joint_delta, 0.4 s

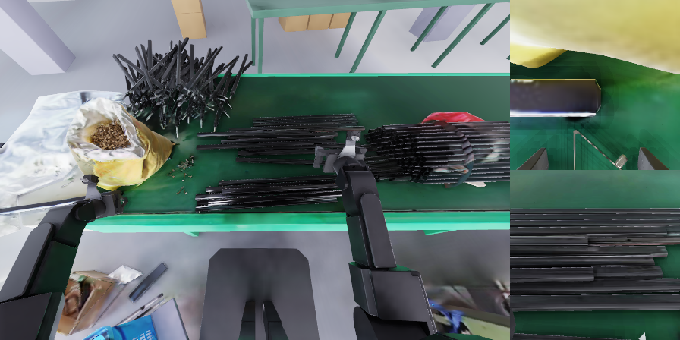R joints 3 6 -1 -104 -4 0 33, 560 -237 145, 92 -1 -38, 0 -100 3, 99. L joints -15 -33 21 80 34 -11 -48, 413 528 14, 51 11 -85, 21 -98 0, 52. Torso joints 20. Base. Camera 220 25 586, 50 0 -87, 0 -100 0

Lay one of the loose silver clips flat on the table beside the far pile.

L500500500500499500500448
